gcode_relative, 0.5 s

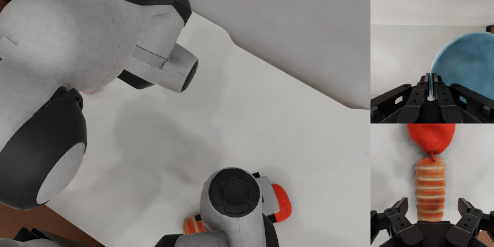R 292 -17 80, 1 -1 -100, -64 -77 0, 80. L 467 495 215, 0 100 -7, 1 -7 -100, 5. Camera 162 -17 1010, 27 17 -95, 54 -84 0

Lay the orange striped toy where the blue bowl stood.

T1 G91 G1 X-0.5 Y-0.3 Z-31.5 A0.0 B0.1 C0.0 S76.5
T2 G91 G1 X-0.4 Y16.3 Z-2.8 A-20.2 B0.0 C0.2 S0.3
